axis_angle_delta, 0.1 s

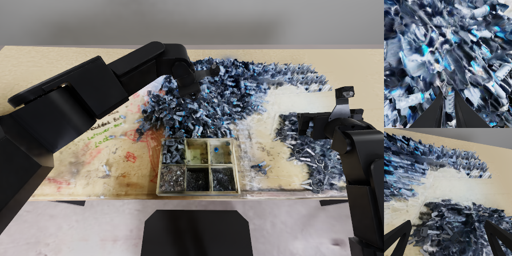R 511 -352 140, 82 -12 -56, -2 -98 18, 99. L 618 20 94, 5 -26 -96, -98 -18 -1, 14. Base. Camera 217 23 567, 50 1 -87, 1 -100 0

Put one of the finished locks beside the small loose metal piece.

right position: 0.0 0.0 0.0; rotation: 0.17 -0.96 -0.22 0.1
left position: -0.8 0.3 1.5; rotation: 0.34 0.77 0.54 1.5; gripper: 0.0
base: 0.0 0.0 0.0
